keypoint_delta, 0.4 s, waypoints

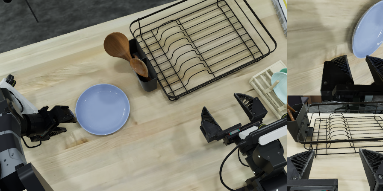R 221 882 317, -40 14 90, 91 0 41, 93. L -231 956 280, 51 81 27, 70 -58 41, 41. Camera 1026, 0 93 36, 100 0 0

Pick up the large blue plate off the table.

L513522509493502507501497510
